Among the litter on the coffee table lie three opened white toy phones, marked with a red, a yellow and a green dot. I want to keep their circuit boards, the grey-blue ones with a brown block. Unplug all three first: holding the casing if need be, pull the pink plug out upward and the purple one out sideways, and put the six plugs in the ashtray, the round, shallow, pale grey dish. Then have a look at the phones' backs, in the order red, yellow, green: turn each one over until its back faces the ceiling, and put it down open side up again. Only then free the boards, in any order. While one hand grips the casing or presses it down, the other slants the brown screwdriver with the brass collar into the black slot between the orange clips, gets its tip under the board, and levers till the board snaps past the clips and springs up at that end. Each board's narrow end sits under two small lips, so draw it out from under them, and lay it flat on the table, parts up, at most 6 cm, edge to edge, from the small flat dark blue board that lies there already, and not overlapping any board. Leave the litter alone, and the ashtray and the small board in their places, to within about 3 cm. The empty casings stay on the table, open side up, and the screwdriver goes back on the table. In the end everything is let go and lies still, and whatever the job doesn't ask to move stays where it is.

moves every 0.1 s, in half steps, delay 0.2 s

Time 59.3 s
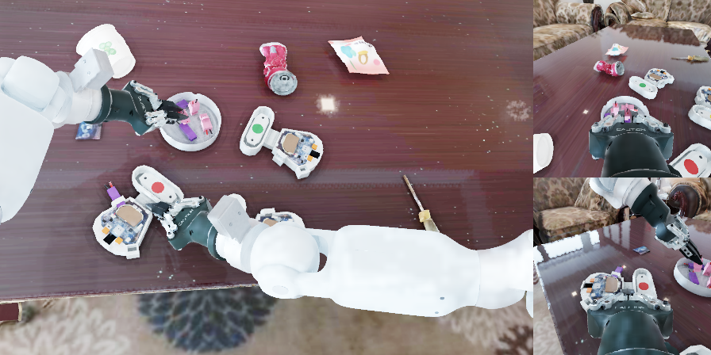C563 R490719332433556548558500581000e627643287 L507707372573559534545497411013e454623271

R502504500 L502508500500500500515
R502504500 L499496506502500500512
R502502500 L501496504
R502502500 L499498504
R502504500 L502498502
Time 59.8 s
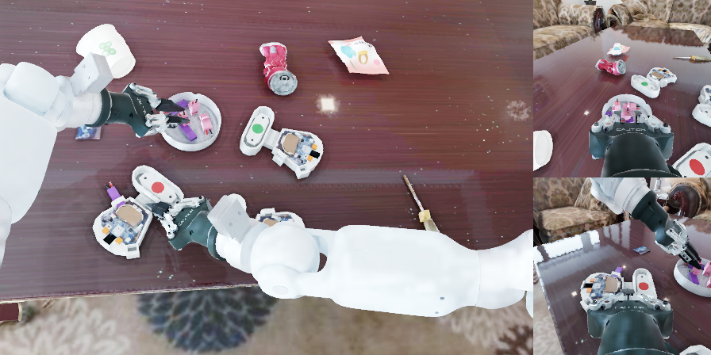C563 R490719332433556548558500581000e627643287 L507710373574558535545497411025e456625272

R502504500
R504502501 L498480500
R502502500 L490464497
R502504500 L486458496
R502504500 L489466494
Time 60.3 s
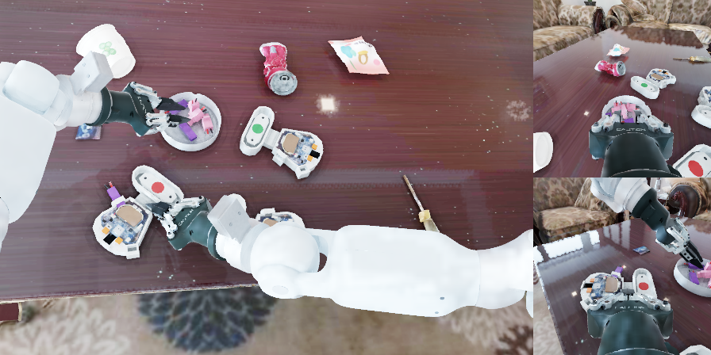C563 R490719332433556548558500581000e627643287 L507707373574558535545497411025e455624271

R502502500 L497482495
R502502500 L498496498
R502504500
R502504500
R502502500
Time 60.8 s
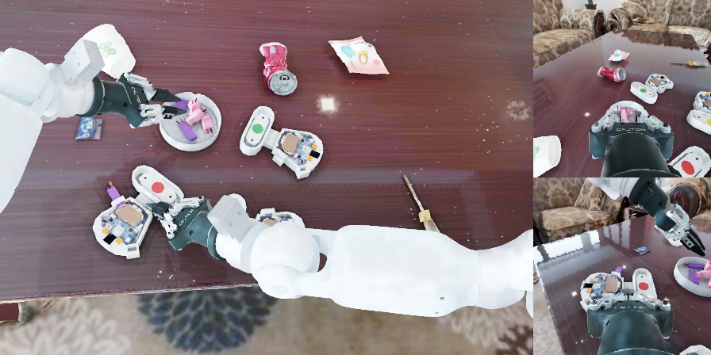C563 R490719332433556548558500581000e627643287 L505702372574557536545497411025e450619270

R504502501
R502504500
R502504500
R502502500
R502502500
R502504500
R502504500
R502502500
R502502500 L494502489501510508507
R502504500 L485502478504520517507
R502504500 L481494477507526521505
R504502501 L480496473507528521500
R502502500 L480498469505530523500
R502504500 L479498467505530523500
R502504500 L480494469507530523500
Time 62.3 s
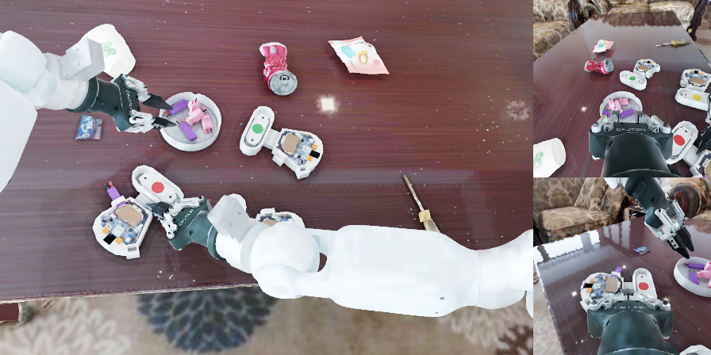C563 R490719332433556548558500581000e627643287 L500703366569568524527507404032e450615271

R502502500 L481496467507532523500
R504496499 L483494467507532523500
R507488497 L482496469507530523500
R507480495 L483496467507532523500
R503470492 L483496467507532523500
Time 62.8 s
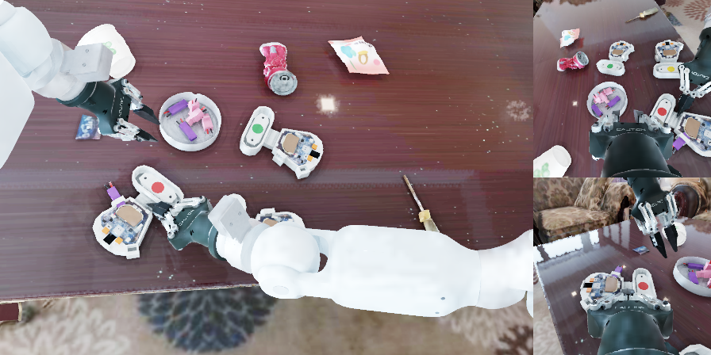C563 R491719332434557549559499581000e628643287 L493704356555583509494515401032e448607272

R499460490500492502500 L483496467505530523500
R494452487501486504500 L483498467505530523500e489482492
R496452489503484505500e525482506 L485498467507532523500e487484490
R495460481501482504500e524484503 L487496468507532521500
R495464481501482504500 L486498470507532523500
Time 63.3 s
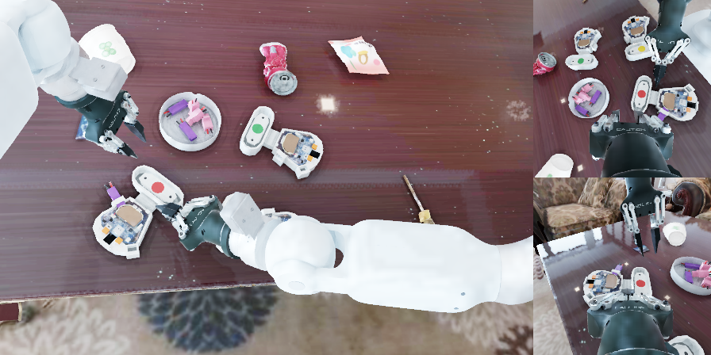C563 R495715329431558543553499585000e633639288 L485704348537593501464515408032e445600271

R496464483503482505500 L485502467505532523500
R497468481503480505500 L485504465505532523500
R494468483501482504500 L484504469505528521500
R491472491501490504500 L495502479504518513500
R487474492504492503500 L496502485503516510500
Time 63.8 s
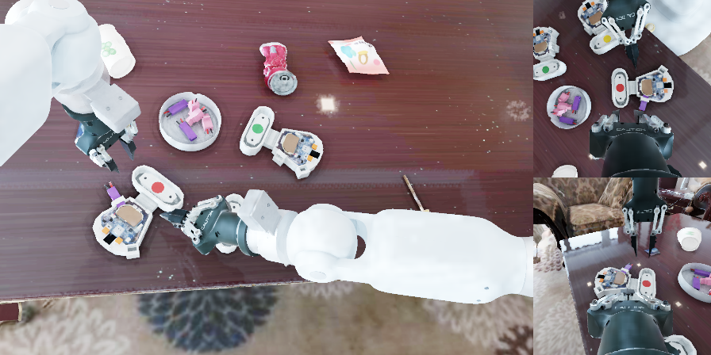C563 R498712324425558532540500592000e638635289 L479705340516599498438509422032e443595269

R487476490504490503500 L492502485502516512500
R487474492501492504500 L494502485503514510500
R489476494501494504500 L496502487503514508500
R487478494501494504500 L495500493503508507500
R487478494503494505500 L497500493501508506500
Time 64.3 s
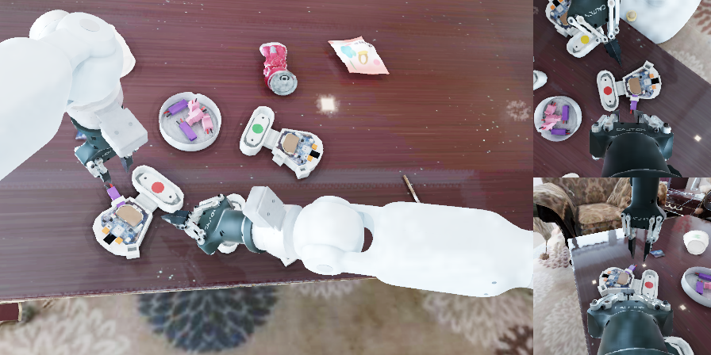C563 R498711322424559528535500594000e639633290 L477707337506600499428504431032e442593268

R486478496503494505500 L493502493503510508500
R487478494501494504500 L494502489503512508500e495504493
R486476498 L499500492501508504500e495506493
R488480500
R488482500 L502498502
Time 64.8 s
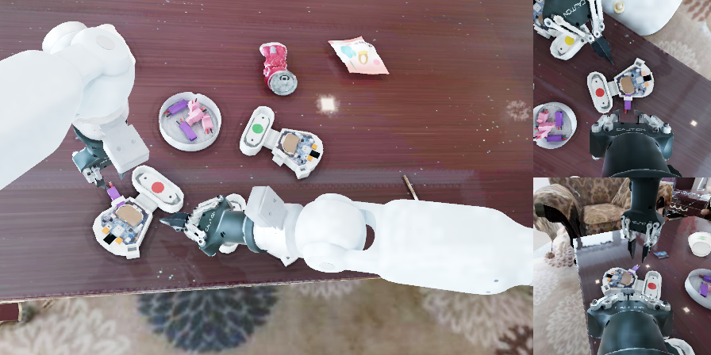C563 R498710321423558526532500595000e639632290 L475707335500600501423501437032e441592267

R488482500 L502498502
R490486499
R492488497
R494492497
R496496499
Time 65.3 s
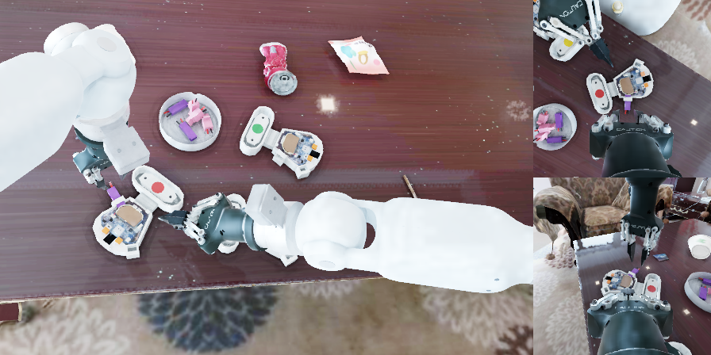C563 R497708321422557526531500595000e639632290 L475707335500600501422501437032e441593266

hold
hold
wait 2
R481508507 L500510498
R462516513 L501520496
R447522518 L501530496
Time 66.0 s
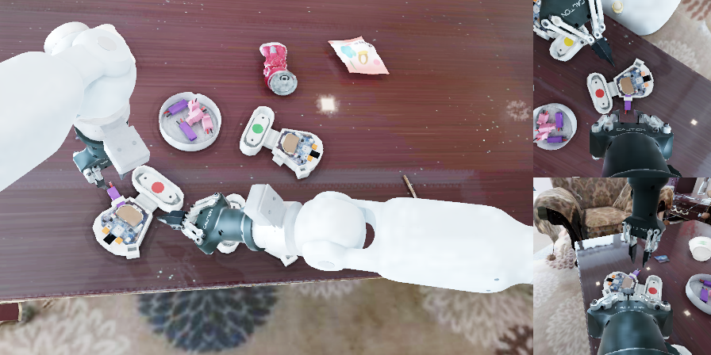C563 R495708321422557526531500595000e637632291 L475708335500600501422501437032e441593267

R444528522 L499532496
R461532519 L497530495
R480538513 L496524497
R503540507e490524486 L498518500
R510534497e502522484 L498514500
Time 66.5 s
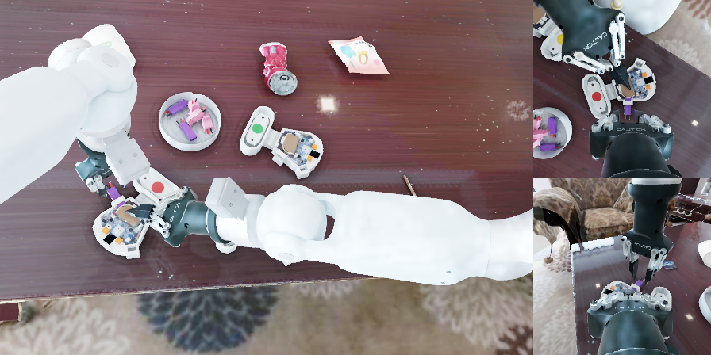C563 R484712325421556526531500595000e626635292 L476714334500600501422501437032e442596267

R512522498 L498510500
R508512501 L498506500
R508510501 L498504500500500500468
R508510501 L498502500500500500468
R508512501 L498502498500500500478
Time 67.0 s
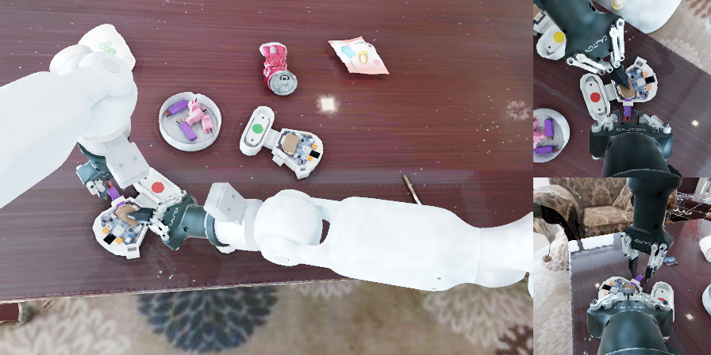C563 R484716325421556526531500595000e625638291 L476716334500600501422501437022e442597268

R508512501 L500502498500500500487
R508510501 L500502498500500500487
R508510501 L500502498500500500487
R506510501 L500498498
R506508501 L500496498
R506508501 L495496505
R506508501 L492498511
R506508501 L485498520
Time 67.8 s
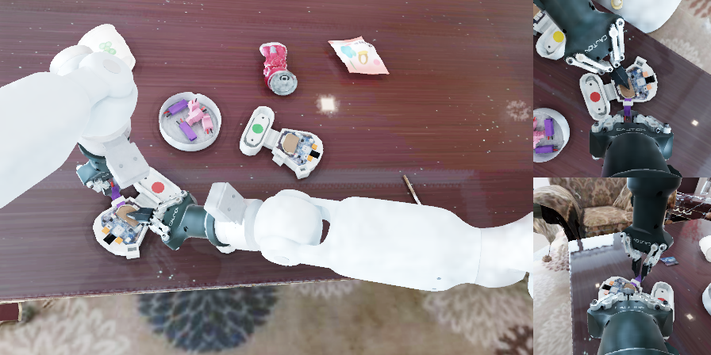C563 R484716325421556526531500595000e625638291 L475716334500600501422501437014e443597268

R506508501 L480498527
R506508501 L475498533
R506508501 L475498535
R506508501 L482484528
R506508501 L491474517
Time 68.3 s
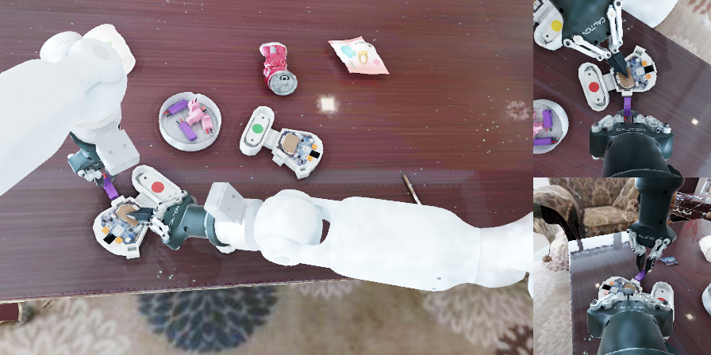C563 R484716325421556526531500595000e625638291 L471716339500600501422500438013e444597270

R506508501 L496476512
R506508501 L497480508
R506508501 L497480504
R506508501 L497478504
R506508501 L502480502
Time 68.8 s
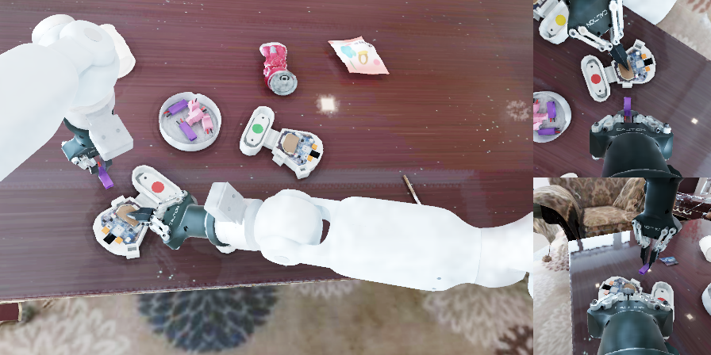C563 R484716325421556526531500595000e625638291 L469712342500600501422500437013e445596270

R506508501 L500480502
R506508501 L501480504
R506508501 L499482504
R506508501 L500488502
R506508501 L500494502
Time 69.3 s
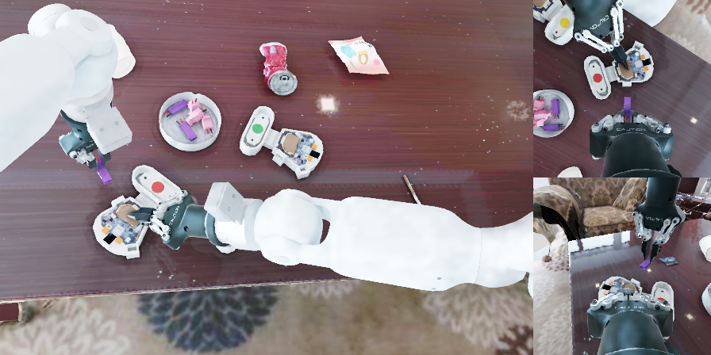C563 R484716325421556526531500595000e625638291 L469709342500600501422501437013e444595270

R506508499 L502496502
R506508499 L502494502
R506508501 L500496500
R506508501 Le497508495
R506508499
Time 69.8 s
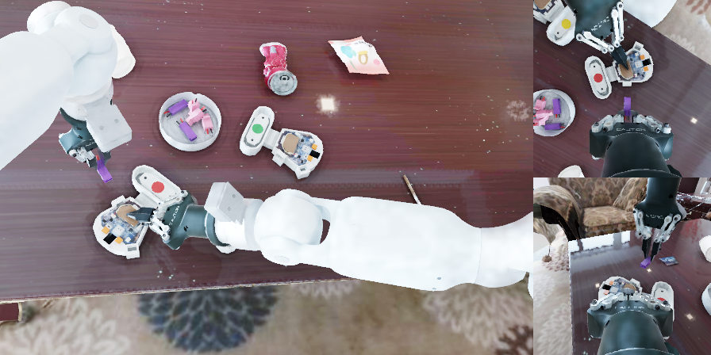C563 R484716325421556526531500595000e625638291 L469708342500600501422501437013e444594270

R506508499
R506508501
R506508499
R506508499
R506508499
R506508499
R506508499
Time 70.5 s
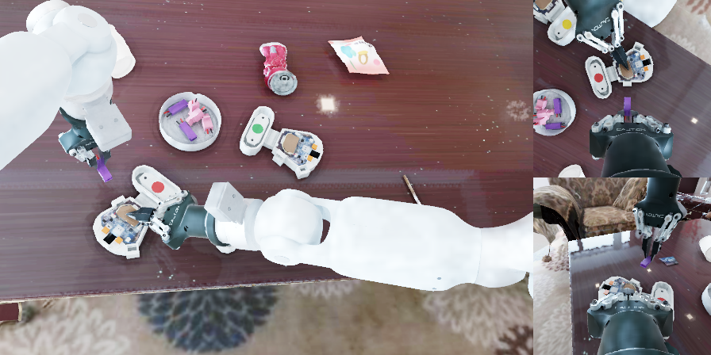C563 R484716325421556526531500595000e625638291 L469707342500600501422501437013e444595270

R506508499
R506508499 L513500510499488496490
R506508499 L525502520497476492490
R506508499 L534500531496470489490
R506508499 L538498534496466487490
R504508499 L537496538498464488490
R504508499 L537494536496464487490
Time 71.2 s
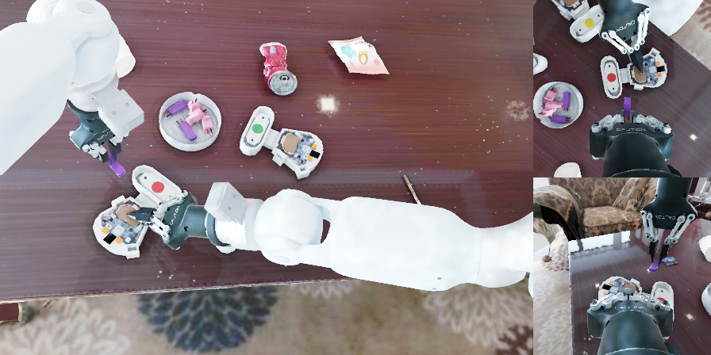C563 R484716325421556526531500595000e625638291 L475708345507600499434504425013e447597272

R506508499 L537492536496464487490
R506508499 L537492538496464487490
R504508499 L537494536496464487490
R504508499 L539494536496464487490
R504508499 L539496534496464487490
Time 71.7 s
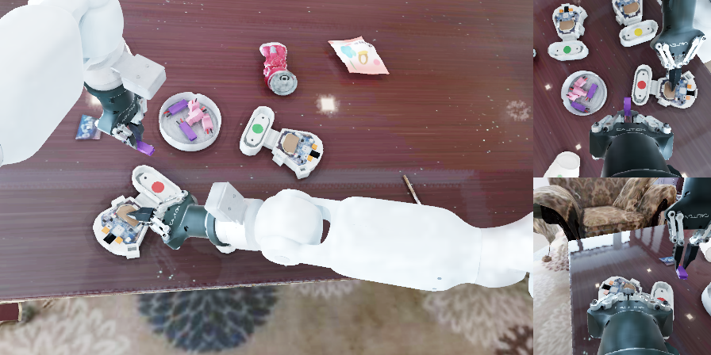C563 R484716325421556526531500595000e625638291 L488706354521598499466506406013e453602277

R504508499 L539496534496464487490
R504508499 L539500534496464487490
R504508499 L539502536498464488490
R504508499 L539510534498464488490
R504508499 L540514532496464487490
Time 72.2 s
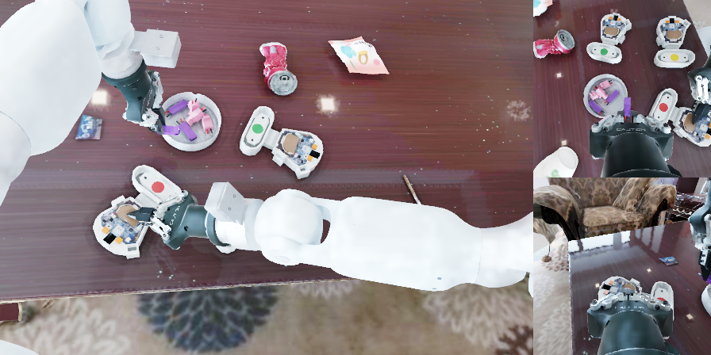C563 R484716325421556526531500595000e626638291 L498705361531595503495505400013e458606280

R504508499 L533526525496468487490
R504508499 L525532522496468487490
R504508499 L512530512497474492490
R504508499 L507520507499482494490
R504508499 L503508505500492498514
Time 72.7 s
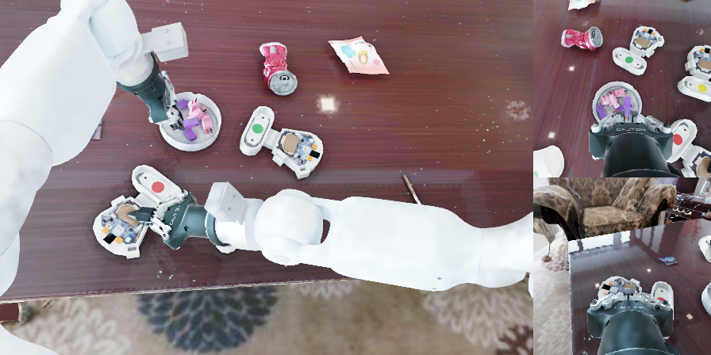C563 R484716325421556526531500595000e626638291 L506711367539592510525500403013e462613281

R504508499 L498504502500498500514
R504508499 L500500502500500500512
R504508499 L500498502
R504508499
R504508499
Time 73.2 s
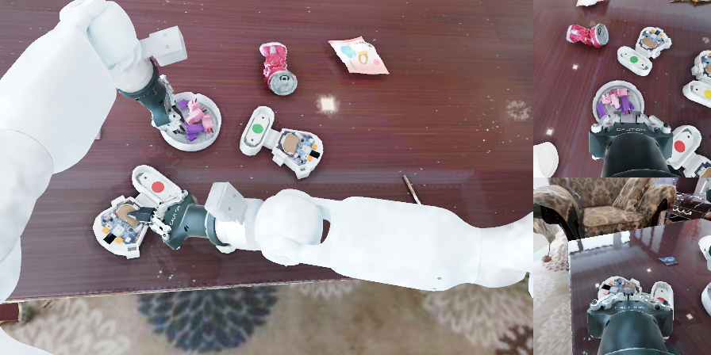C563 R484716325421556526531500595000e626638291 L507713368540591512530499405026e461614280

R504508499
R504508499 L500480502
R504508499 L496462501
R504508499 L494458501e479488491
R504508499 L494464497e481494489
R504508499 L500480498
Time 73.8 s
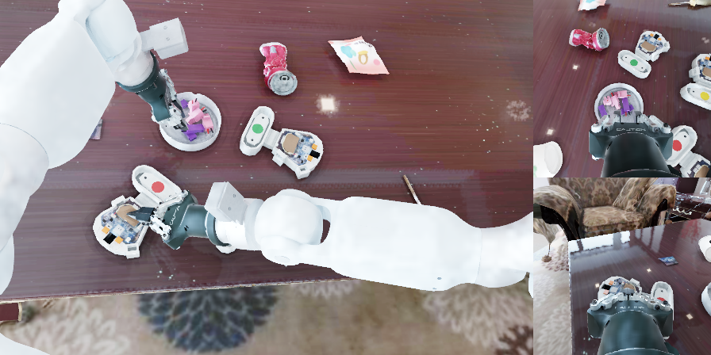C563 R484716325421556526531500595000e626638291 L506707368539591512530499405026e460613280

R504508499 L498494498
R504508499
R504508499
R504508499
R504508499
R504508499
R504508499
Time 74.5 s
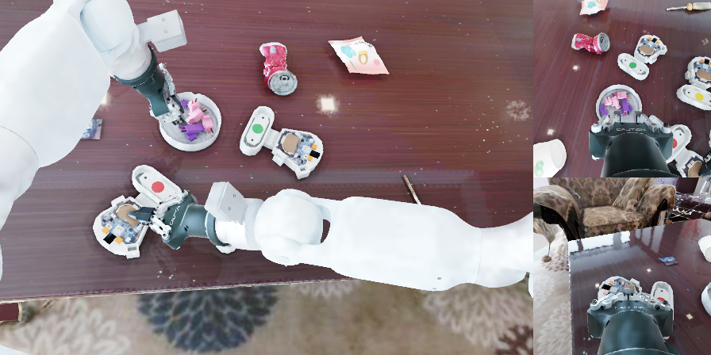C563 R484716325421556526531500595000e627638291 L506705368540591512530499405026e458612279

R504508499
R504508499
R504508499
R504508499
R504508499
R518492499
R531474498
R546462501500502498500
R549452499500504500500
R552452502500506502540
R552456502500506502540
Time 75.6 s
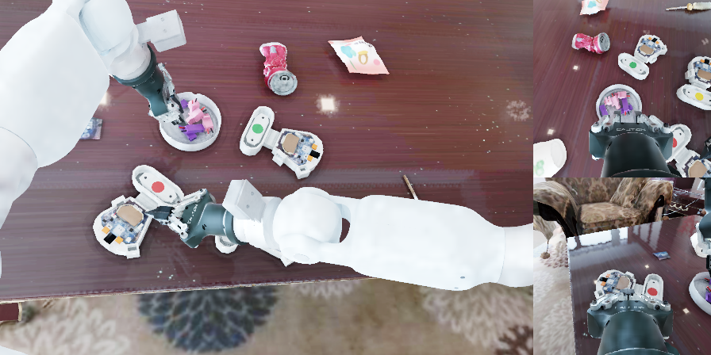C563 R495713326424559528534500594000e635635289 L506705368540591512530499405026e458612279

R555462500500504502538e560492476
R555462500500504502519e558492474
R559468500500506502507
R557470500500506502500
R558472502500506500500
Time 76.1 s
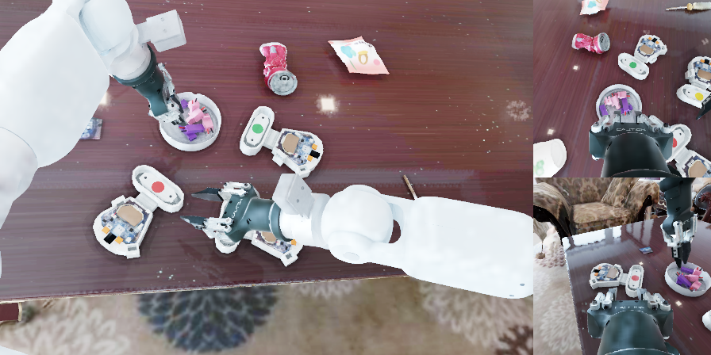C563 R510707327426560531539500592045e649632285 L506705368540591512530499405026e458612279

R558472502500506500500
R558472504500506502500
R558472504500506502500
R558472504500506502500
R556472504500506502500
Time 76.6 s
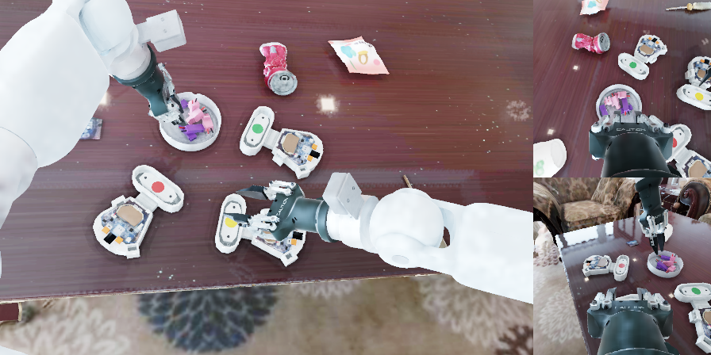C563 R529704329430562536546500589045e663626278 L506705368540591512530499405026e458612279

R558472506502506502500e544482462
R558474506502506502500e542484462
R560478505500506500500 L499500496500504500535
R558478506500504500500 L496500489500510500535
R558476506500504502500 L492500485500514502526
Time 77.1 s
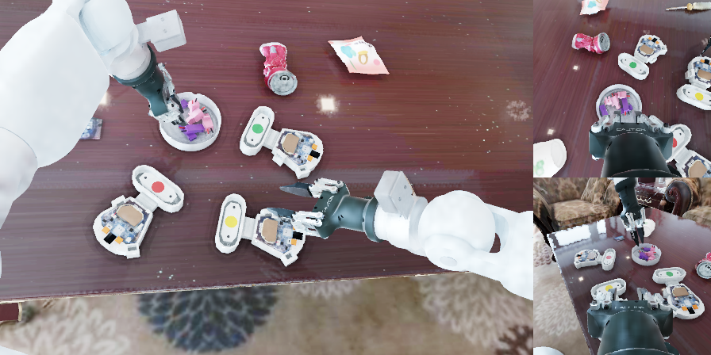C563 R545701331433562540551500586045e674621269 L506705368540591511530499405031e458612278

R559476511500506502500 L486502482501516504508
R559478511500508500500 L487500480502518502500
R557476510502506500500 L487500478500518502500
R557476508502506502500e528482458 L487500480500518502500
R559478511502506502500e526482457 L487498480500520502500
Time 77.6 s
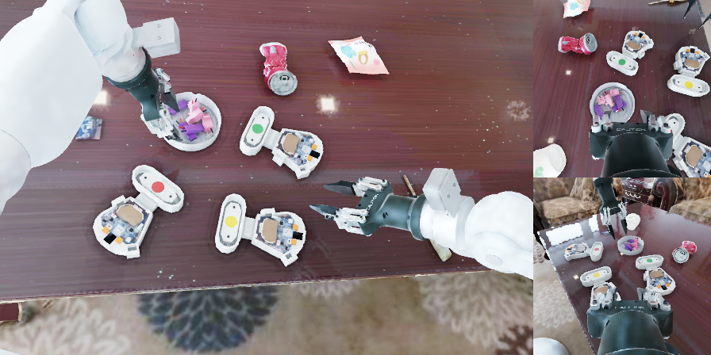C563 R563699333437565543556501583045e683613260 L504705363540591506516500401061e457611278

R560482507500506500500 L485500480499518504500
R559482509500506500500 L485498480501518504500
R559480511502506500500 L487498478502520502500
R561480513502506500500 L489498478500520502500
R563482513500506500500 L489500478500518502500
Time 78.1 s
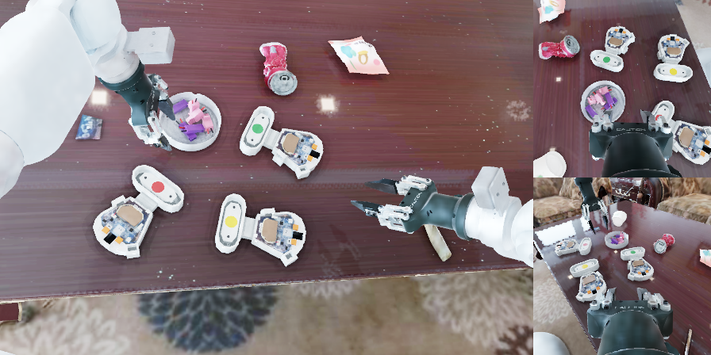C563 R582696335441566547562500578045e689606250 L500704357539592499497501400061e456609278

R562482515500508500500 L487500480500518502500
R562482517502508500500 L487500478500520502500
R560482515502506500500 L489500478499520504500
R562482515502506500500 L489500478499518504500
R564482517502506500500 L489502478500518502500
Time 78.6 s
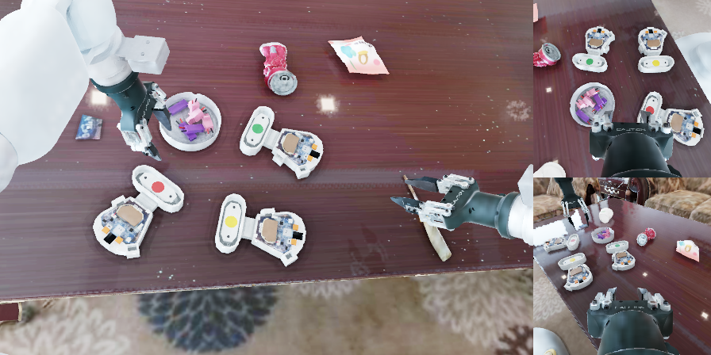C563 R600695337445567549567500574045e693600242 L497704352537593493480500402061e455608277

R564482517502508500500 L487504478502520502500e496480501
R564482517502508500500 L489504476502520502500e496478501
R562482517500506500500 L489504476500520502500
R564482517500506500500 L491506476500520502500
R566482520502508500500 L491508478499518504500
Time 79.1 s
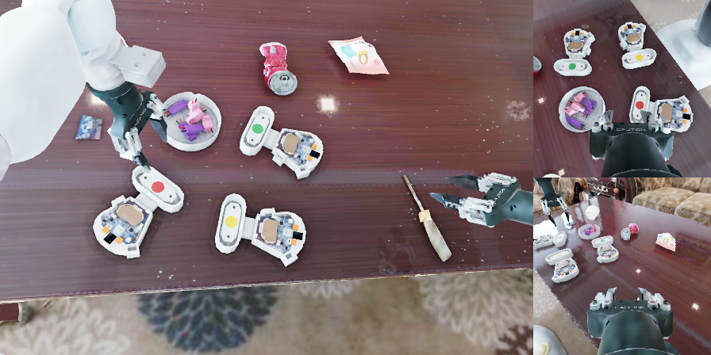C563 R618693340449568552572500570045e695595236 L494704346534593487463500407061e454605277

R560484519502508500500 L493506479500516502500
R534486513 L494504485500512502500
R526484514502502500500 L496504489500508502500e503482505
R524484514 L497504492500508500500e505480507
R528486514504502501500 L497506492500508502500
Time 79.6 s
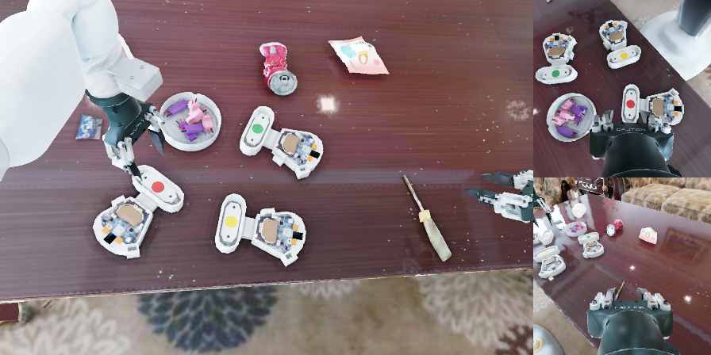C563 R631692342452569554575500566045e695592232 L491705342530594483452500412061e454604277

R521488511504502501500 L501506494500506502500
R509490507 L502502498
R505490507502500500500 L502502498500504500500
R505490507
R507490507502502500500 L500502498500504500500
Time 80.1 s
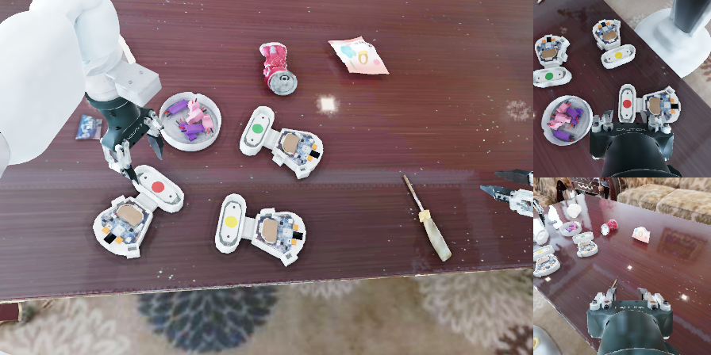C563 R638691344454569556577499564045e696591231 L491706341529594482448499414061e454602278

R507488509 L499502496e503484505
R507488509 L499504496500504500500e503482505
R503488508
R499490508
R491490507
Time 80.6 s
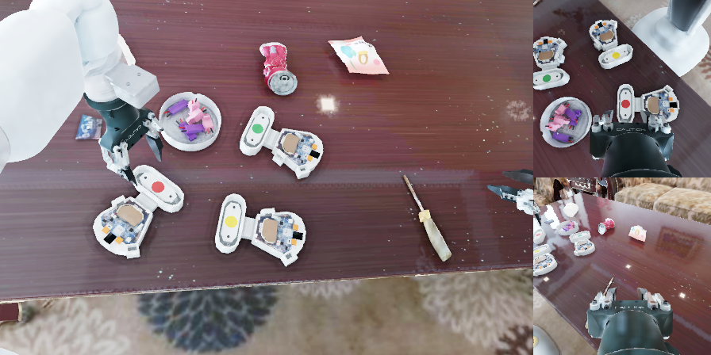C563 R641690344455570556578499563045e696590230 L490707340528594481446499416061e454600278

R491490507
R489490506
R489490506
R491492505
R492496503
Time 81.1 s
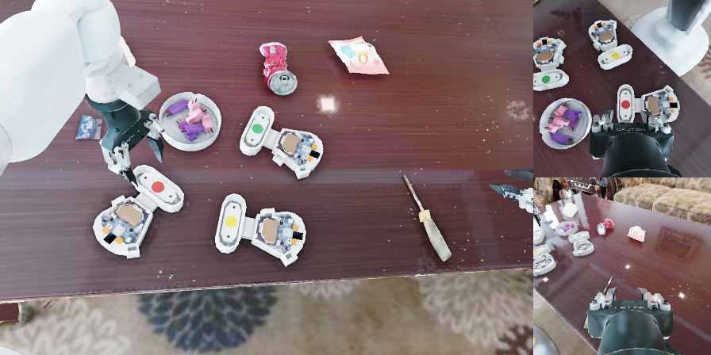C563 R642690345455569556578499563045e696590230 L491707340528594481446499416061e455600279

R494498501
hold
hold
hold
L507514497
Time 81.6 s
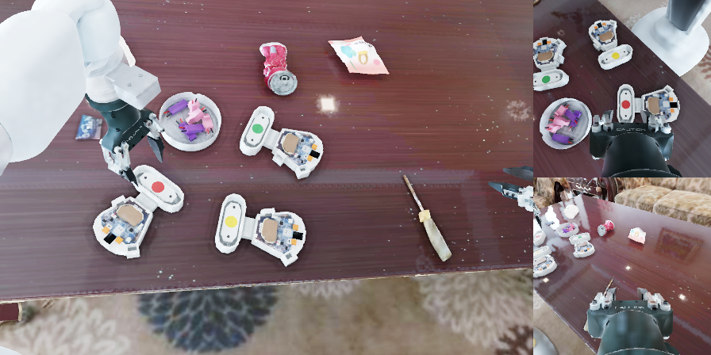C563 R641689345455569557577499563045e696591230 L491707340528594481446499416061e455601279

L511526496
L512536490
L507536491
L505528493
L503522494
L501514496
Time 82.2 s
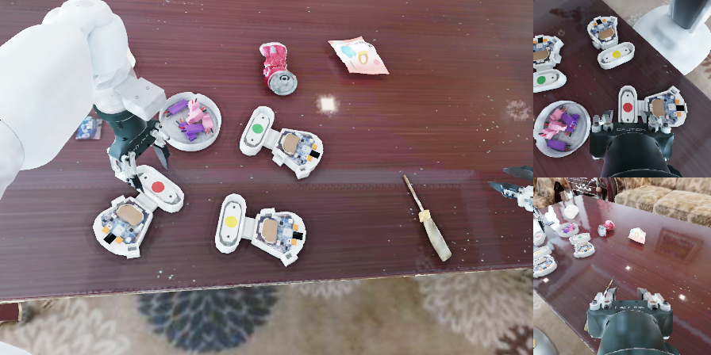C563 R641689345455569557577499563045e696591230 L493713339529594481446500416061e456603279

L499508496
L498504498500500502460
L498504498500500502460
L500504498500500500460
L502502498500500500460
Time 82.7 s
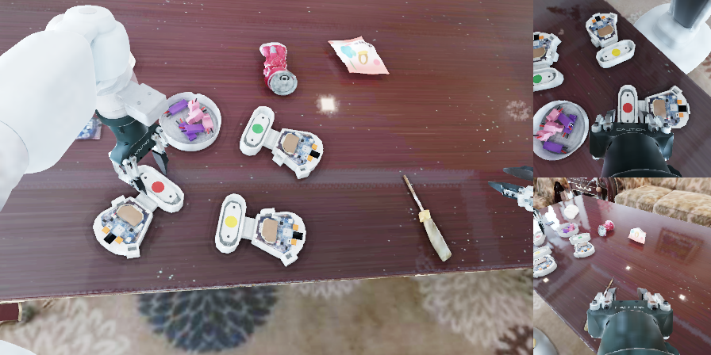C563 R641689345455569557577499563045e696591230 L493715339528594481446499416042e457604280

L500502498500500500460
L500502498500500500460
L500486498
L500468498
L498448502
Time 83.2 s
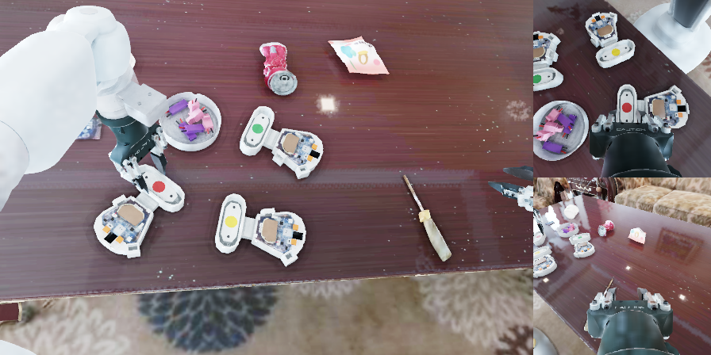C563 R641689345455569557577499563045e696591230 L494715338528594481446499416042e456603279

L497440504
L502438502
L502438502
L500450502
L500460502
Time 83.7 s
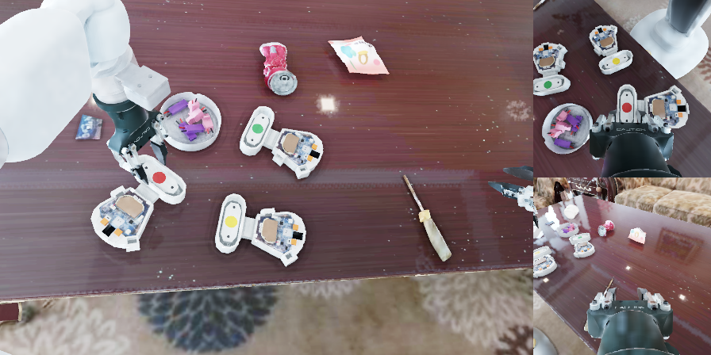C563 R641689345455569557577499563045e696591230 L494701338528594481446499416042e453597278

L498478500e498478500
L500490502e502482502
L496498499
hold
L500496502
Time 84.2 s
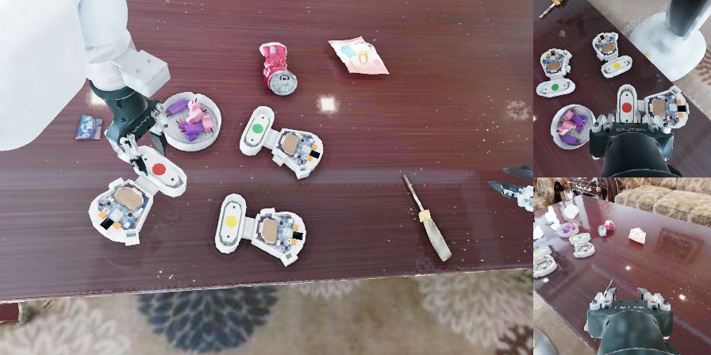C563 R641689345455569557577499563045e696591230 L493697338528594481446499416042e452593277

L500496502
hold
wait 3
L508502497e500502500
L530506486495498493490e502508500
L565512471490496484490e504520503
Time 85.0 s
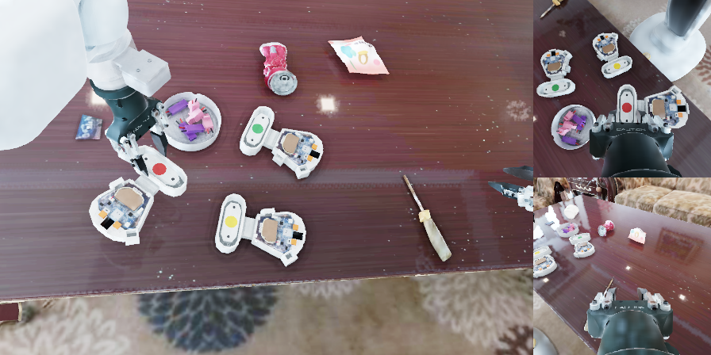C563 R641689345455569557577499564045e696591230 L494696338528594481446499416042e452593277

L596518451485494478490e506530503
L627514434478494472490e506540503
L649506419473492466490e510550501
L667492405467490461490e510556499
L675474394462488458490e510562497
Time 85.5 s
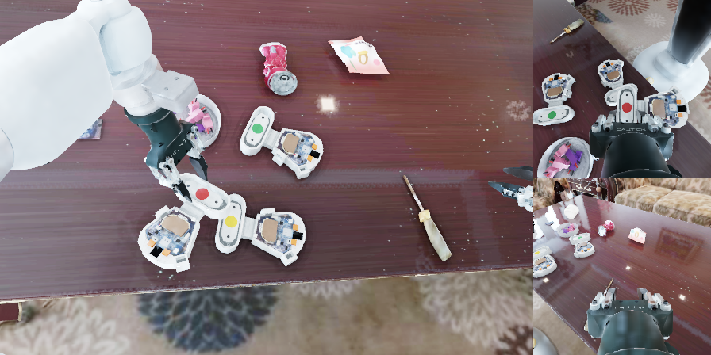C563 R641689345455569557577499564045e696591230 L516699328546584472451497413042e453599277

L685452385454488455490e513568494
L681428381448490452490e516574490
L671402381442490451490e516578486
L656374387438490451490e515580480
L634352396435494448490e516580474
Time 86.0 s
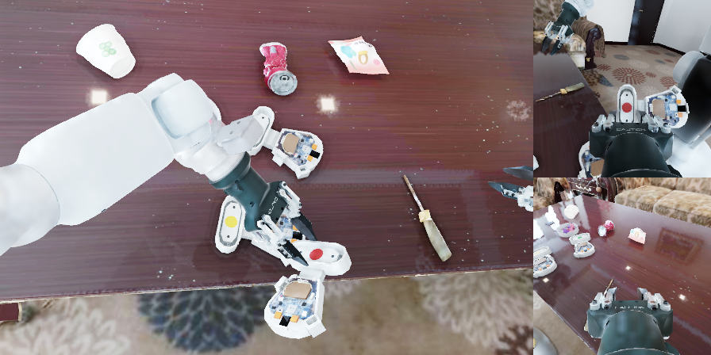C563 R641689345455569557577499564045e696591230 L560686301577543453458480412042e456616276

L608332411431496447490e519582468
L579322431427498447490e520582462
L548314450427502447490e521580457
L518318470427506447490e521578453
L489324494429508445490e522574449
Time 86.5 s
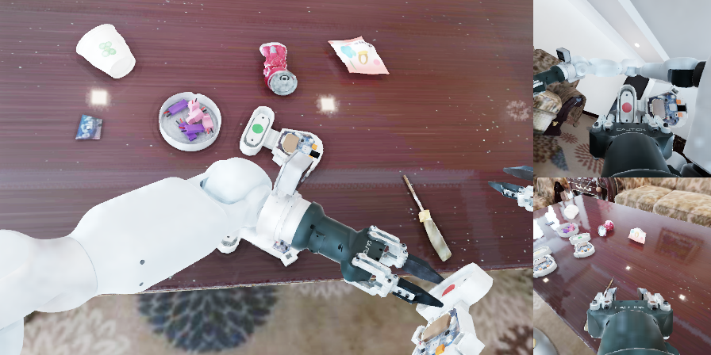C563 R641689345455569557577499564045e696591230 L587646282584473454446450432042e460636268

L464340513431510445490e522570445
L443358528435512446490e521564442
L426380538439512447490e521558440
L412404546445512447490e519552440
L406428549451514450490e519546442
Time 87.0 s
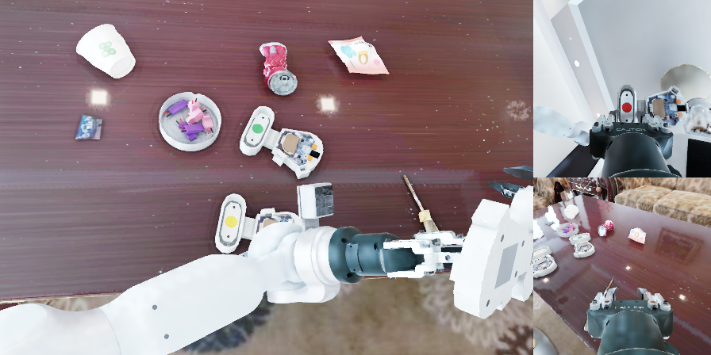C563 R641689345455569557577499564045e696591230 L577605289550414490415454475042e466655253

L406448549456512453490e518540444
L411466544462510456490e516534448
L418478538467510461490e515528454
L429488532475508466490e512522459
L442496526480506473490e511518467
